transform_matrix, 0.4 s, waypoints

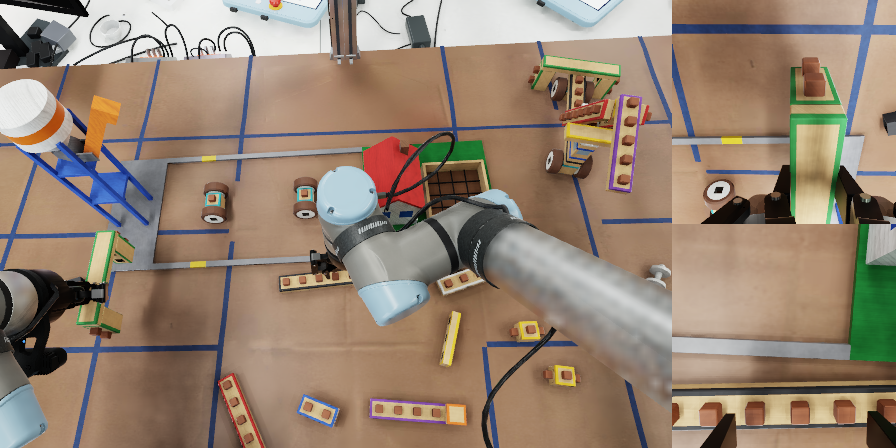R 445 -8 39, 0 0 -100, 9 -100 0, 83. L 380 406 172, 34 4 -94, -3 100 3, 31. Camera 192 -19 828, 41 5 -91, 0 -100 -5
right matrix: 0.996 0.091 -0.003 0.445 0.091 -0.996 -0.001 -0.008 -0.003 0.000 -1.000 0.039; gripper: 0.083
left matrix: -0.941 -0.030 0.337 0.380 -0.019 0.999 0.036 0.406 -0.338 0.027 -0.941 0.172; gripper: 0.031

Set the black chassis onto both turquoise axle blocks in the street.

right matrix: 0.996 0.091 -0.004 0.445 0.091 -0.996 -0.002 -0.008 -0.004 0.001 -1.000 0.022
left matrix: -0.941 -0.031 0.337 0.380 -0.020 0.999 0.036 0.406 -0.338 0.027 -0.941 0.172; gripper: 0.000
